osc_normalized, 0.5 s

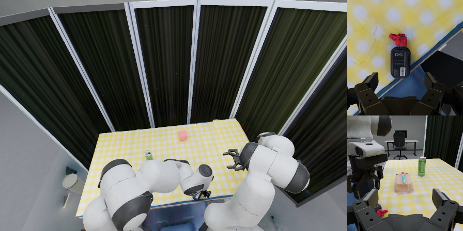R 363 -359 222, 3 98 -17, 100 -3 -1, 85. L 221 -164 97, -1 0 -100, -64 -77 0, 76. Camera -71 -7 1138, 70 -2 -72, -7 -100 -3

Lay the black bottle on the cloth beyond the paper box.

[0.001, 0.000, 0.000, 0.000, 0.000, 0.000, -1.00, 0.005, 0.002, -0.083, -0.001, 0.004, 0.000, -0.79]
